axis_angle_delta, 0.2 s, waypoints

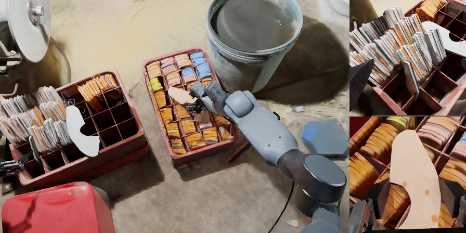R 671 -43 137, 41 52 -75, 78 -62 0, 60. L 424 447 382, 75 -30 -59, -38 -92 -1, 101. Camera 135 2 1330, 36 0 -93, 0 -100 0

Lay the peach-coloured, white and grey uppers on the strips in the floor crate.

right position: 0.1 0.2 0.1; rotation: 0.39 -0.60 0.70 0.2; gripper: 1.8
